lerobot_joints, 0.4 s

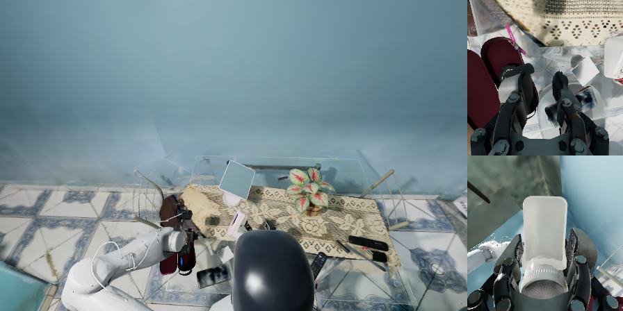R joints -74 -89 63 -75 -21 -57 -3, 441 38 284, 47 52 71, 78 13 -61, 58. L joints -44 -30 63 -114 -34 19 -15, 447 274 163, 48 -22 -85, -16 -97 17, 23. Camera -49 47 1281, 68 1 -74, -1 -100 -3
{"right_j1.pos": -73.7, "right_j2.pos": -89.2, "right_j3.pos": 62.8, "right_j4.pos": -74.9, "right_j5.pos": -20.9, "right_j6.pos": -57.0, "right_j7.pos": -3.3, "right_grip.pos": 48, "left_j1.pos": -44.1, "left_j2.pos": -30.1, "left_j3.pos": 63.4, "left_j4.pos": -114.0, "left_j5.pos": -34.1, "left_j6.pos": 18.6, "left_j7.pos": -15.2, "left_grip.pos": 19}

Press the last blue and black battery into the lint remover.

{"right_j1.pos": -71.7, "right_j2.pos": -87.8, "right_j3.pos": 63.2, "right_j4.pos": -74.6, "right_j5.pos": -80.6, "right_j6.pos": -43.8, "right_j7.pos": -49.5, "right_grip.pos": 14, "left_j1.pos": -30.0, "left_j2.pos": -47.4, "left_j3.pos": 58.7, "left_j4.pos": -108.1, "left_j5.pos": -47.9, "left_j6.pos": 45.2, "left_j7.pos": -14.9, "left_grip.pos": 24}
